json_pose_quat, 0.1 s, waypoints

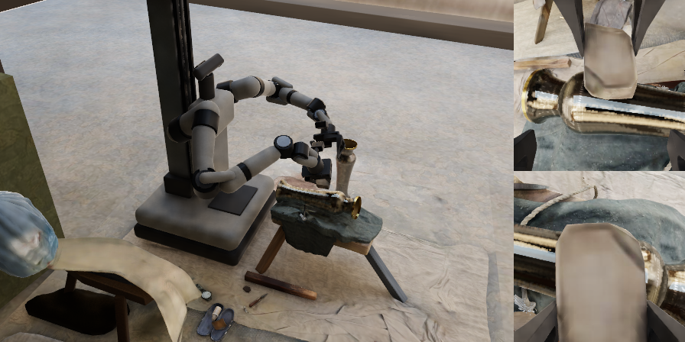R 513 -52 413, 21 45 -87, 95 10 28, 49. L 498 62 443, 24 -85 -46, -95 -11 -30, 79. Base. Camera 799 -1383 1372, -31 76 -56, 93 38 0
{"right": {"position": [0.513, -0.052, 0.413], "rotation": [0.066, -0.623, -0.740, -0.246], "gripper": 0.049}, "left": {"position": [0.498, 0.062, 0.443], "rotation": [0.235, 0.583, -0.626, 0.461], "gripper": 0.079}, "base": [0.000, 0.000, 0.000]}

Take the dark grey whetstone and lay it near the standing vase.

{"right": {"position": [0.513, -0.048, 0.413], "rotation": [0.064, -0.621, -0.741, -0.249], "gripper": 0.008}, "left": {"rotation": [0.239, 0.584, -0.624, 0.460], "gripper": 0.080}}
